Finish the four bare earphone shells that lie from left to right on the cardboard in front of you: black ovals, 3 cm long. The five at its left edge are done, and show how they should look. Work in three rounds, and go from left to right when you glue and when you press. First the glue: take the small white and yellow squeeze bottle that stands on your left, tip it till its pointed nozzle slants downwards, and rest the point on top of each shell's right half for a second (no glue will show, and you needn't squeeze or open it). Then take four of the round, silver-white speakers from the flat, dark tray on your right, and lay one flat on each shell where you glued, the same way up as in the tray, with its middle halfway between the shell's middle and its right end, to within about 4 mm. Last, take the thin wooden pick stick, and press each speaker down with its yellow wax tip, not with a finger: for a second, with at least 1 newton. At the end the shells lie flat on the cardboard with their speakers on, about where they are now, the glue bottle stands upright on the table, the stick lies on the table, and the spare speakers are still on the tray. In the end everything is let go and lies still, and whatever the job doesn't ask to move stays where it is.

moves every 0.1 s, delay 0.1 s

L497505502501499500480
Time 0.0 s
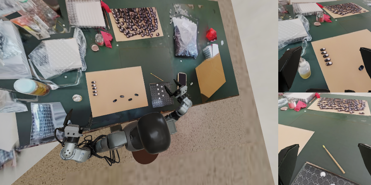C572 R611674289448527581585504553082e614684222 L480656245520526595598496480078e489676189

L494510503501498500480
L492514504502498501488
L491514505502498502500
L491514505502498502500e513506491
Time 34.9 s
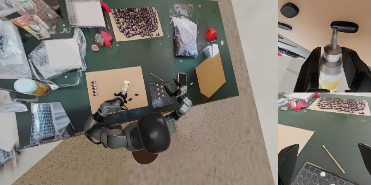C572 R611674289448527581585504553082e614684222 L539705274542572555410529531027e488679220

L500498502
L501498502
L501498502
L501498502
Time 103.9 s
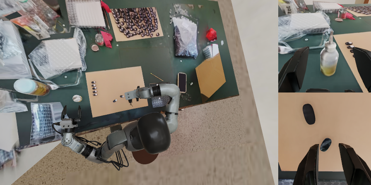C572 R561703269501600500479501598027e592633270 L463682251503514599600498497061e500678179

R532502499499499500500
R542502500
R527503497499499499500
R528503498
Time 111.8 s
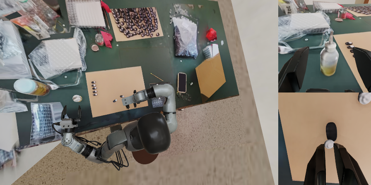C572 R554708261503600498475503597011e583637270 L463682251503514599600498497061e500678179

R496501503
R497499503
R497499502
R497499502
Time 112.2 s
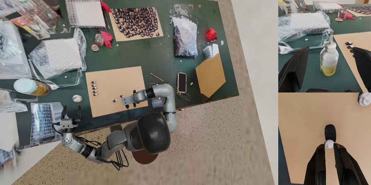C572 R554708261503600498474502597011e583637270 L463682251503514599600498497061e500678179

R497499502
R497499502
R497499502
R497499502
R497499502
R497499501
R497499501
R497499501
R498499501
R498499501
R498499501
R498499501
R498499501
R498499501
R498499501
R498499501
R498499501
R498499501
R498499500
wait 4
R499500499
hold
R499500499
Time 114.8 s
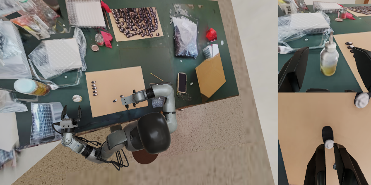C572 R553708262502600500474501597011e582637270 L463682251503514599600498497061e500678179

hold
R499500498
hold
hold
hold
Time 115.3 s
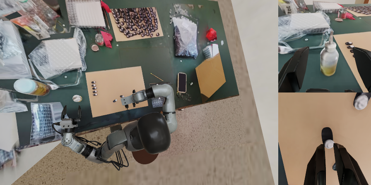C572 R553708261502600500474501597011e582637270 L463682251503514599600498497061e500678179

hold
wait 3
R501501499
hold
hold
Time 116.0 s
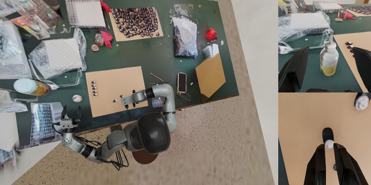C572 R553708261502600500474501597011e582637270 L463682251503514599600498497061e500678179

hold
hold
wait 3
R500500500500499500516
R501500499500499500516
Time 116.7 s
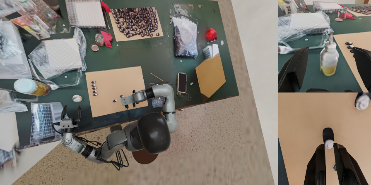C572 R553708261502600500474501597016e582638270 L463682251503514599600498497061e500678179

R500500500500499500511
hold
hold
hold
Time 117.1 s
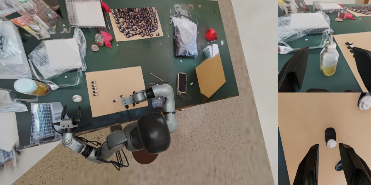C572 R553708260502600499474502596026e582637270 L463682251503514599600498497061e500678179

hold
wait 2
R501491502
R503482502
R516483506500501500500
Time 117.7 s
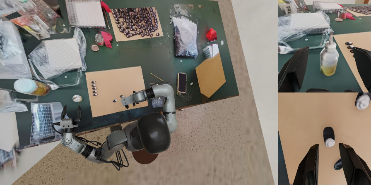C572 R553706262502600501473499596026e585636270 L463682251503514599600498497061e500678179

R529490508
R535495511499502500500
R535499514
R537501513500500500500
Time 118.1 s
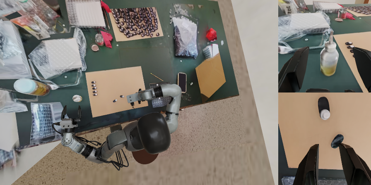C572 R564703266501600499478501597026e595632269 L463682251503514599600498497061e500678179

R538502515500500500500
R538502515500500499500
R538503515
R539503514500500499500
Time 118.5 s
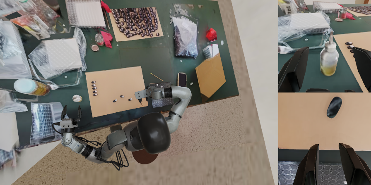C572 R578703271501600499480501598026e608630265 L463682251503514599600498497061e500678179

R539502515
R539502515500500499500
R539502515
R540502517500501499500
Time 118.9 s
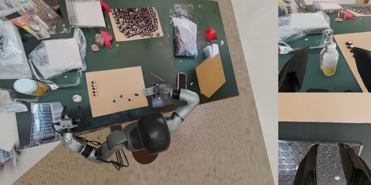C572 R591703276501600499482501598026e618628258 L463682251503514599600498497061e500678179

R540502517
R540503516500501499500
R539504515
R536503514500501499500
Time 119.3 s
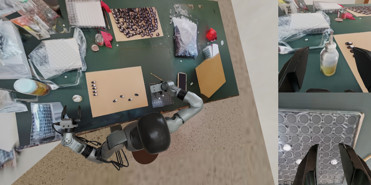C572 R604703282501600499483501599026e623628253 L463682251503514599600498497061e500678179

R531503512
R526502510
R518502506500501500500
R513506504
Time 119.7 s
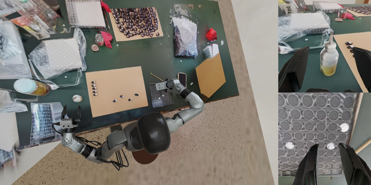C572 R613704286500600500484500599026e625629251 L463682251503514599600498497061e500678179

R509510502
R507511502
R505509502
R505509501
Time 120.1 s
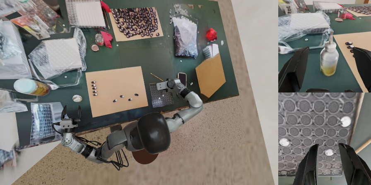C572 R615707286501600500483501599026e624631252 L463682251503514599600498497061e500678179

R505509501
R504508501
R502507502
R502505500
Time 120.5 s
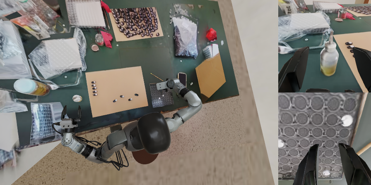C572 R616710287501600500483500598026e624632253 L463682251503514599600498497061e500678179

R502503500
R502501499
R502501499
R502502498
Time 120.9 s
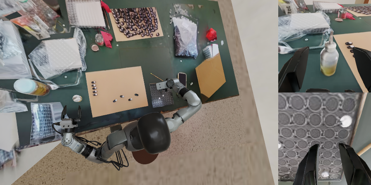C572 R616710287501600500483500599026e624632254 L463682251503514599600498497061e500678179

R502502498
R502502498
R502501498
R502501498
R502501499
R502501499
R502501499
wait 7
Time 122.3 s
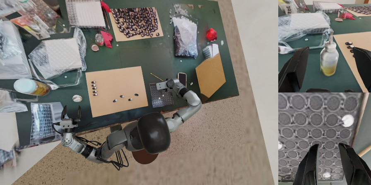C572 R616710287501600500484501599026e623632254 L463682251503514599600498497061e500678179

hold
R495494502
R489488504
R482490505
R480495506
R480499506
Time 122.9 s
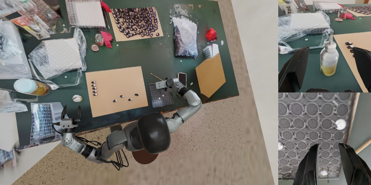C572 R611708288502600499484501599026e622631255 L463682251503514599600498497061e500678179

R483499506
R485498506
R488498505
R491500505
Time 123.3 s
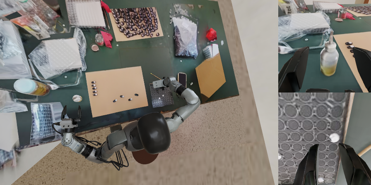C572 R608709289502600498485502599026e620632257 L463682251503514599600498497061e500678179

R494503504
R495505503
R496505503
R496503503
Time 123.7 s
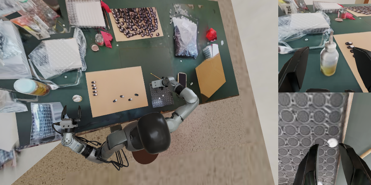C572 R607711290502600498485502599026e619633258 L463682251503514599600498497061e500678179

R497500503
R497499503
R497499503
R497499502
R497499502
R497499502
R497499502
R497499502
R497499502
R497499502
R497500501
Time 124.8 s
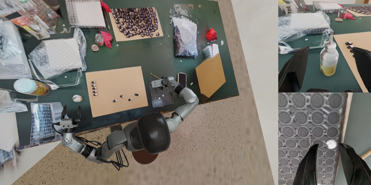C572 R607711290501600499485501599027e619633259 L463682251503514599600498497061e500678179

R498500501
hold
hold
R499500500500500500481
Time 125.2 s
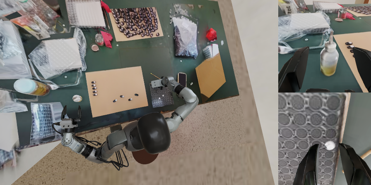C572 R606711290501600499485501599023e619633259 L463682251503514599600498497061e500678179

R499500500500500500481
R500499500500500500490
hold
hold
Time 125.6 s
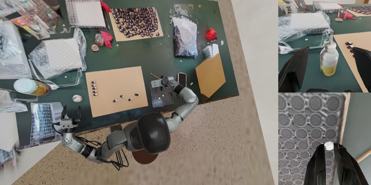C572 R606711290501600499484501599011e619632258 L463682251503514599600498497061e500678179

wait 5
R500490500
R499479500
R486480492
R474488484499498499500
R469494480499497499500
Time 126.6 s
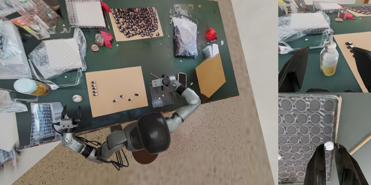C572 R600704288501600500483500599011e619629258 L463682251503514599600498497061e500678179

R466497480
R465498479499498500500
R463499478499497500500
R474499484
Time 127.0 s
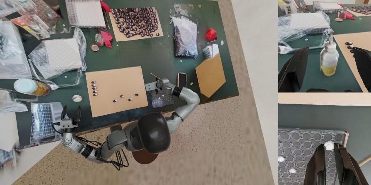C572 R590703282501600500480501598011e615628260 L463682251503514599600498497061e500678179

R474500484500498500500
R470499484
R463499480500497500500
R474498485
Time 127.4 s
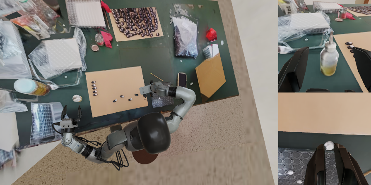C572 R579703277501600500477501597011e609629264 L463682251503514599600498497061e500678179

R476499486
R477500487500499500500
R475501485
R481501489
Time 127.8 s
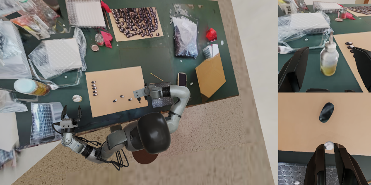C572 R570703272501600500474501597011e602630268 L463682251503514599600498497061e500678179

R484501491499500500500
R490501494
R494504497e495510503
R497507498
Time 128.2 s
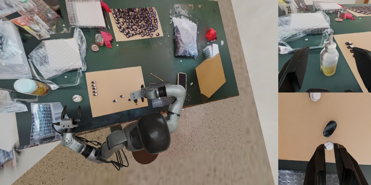C572 R566704269502600497475503597011e597633269 L463682251503514599600498497061e500678179

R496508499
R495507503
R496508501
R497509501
